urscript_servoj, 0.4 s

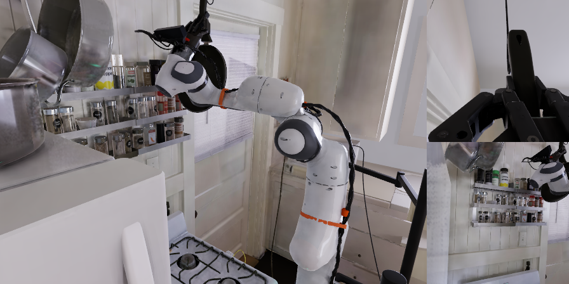R joints -5 2 14 -79 -142 92 -105, 534 -89 1014, -1 -63 78, -100 2 1, 26. Camera -179 746 837, 60 -75 -28, -78 -62 0
servoj([-0.0859, 0.0284, 0.2427, -1.3751, -2.4735, 1.6018, -1.8261])
rq_move(181)

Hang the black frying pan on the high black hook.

servoj([-0.0892, 0.0289, 0.2385, -1.3628, -2.4440, 1.6365, -1.8291])
rq_move(255)
